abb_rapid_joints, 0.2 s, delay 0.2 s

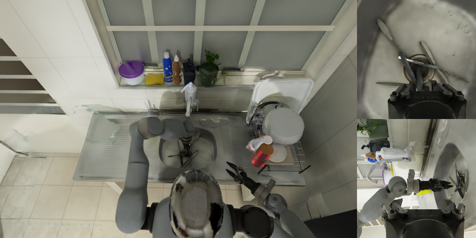R joints -143 35 62 128 125 -25 -22, 303 -205 193, 69 70 -17, -12 -12 -98, 85. L joints -31 -88 116 -71 -101 42 18, 497 21 -39, -1 -1 -100, -94 -35 1, 28. Camera -101 30 1287, 54 3 -84, 3 -100 -2
T_ROB_R: MoveAbsJ [-142.5,35.1,61.9,128.4,125.0,-25.2,-22.1], vmax, fine, tool0;
T_ROB_R: g_MoveTo 84.9;
T_ROB_L: MoveAbsJ [-31.1,-88.1,116.4,-70.9,-101.0,41.5,18.4], vmax, fine, tool0;
T_ROB_L: g_MoveTo 28.1;

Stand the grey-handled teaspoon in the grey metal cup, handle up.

T_ROB_R: g_MoveTo 86.1;
T_ROB_L: MoveAbsJ [-30.5,-89.0,116.9,-69.5,-100.9,41.5,19.2], vmax, fine, tool0;
T_ROB_L: g_MoveTo 27.2;
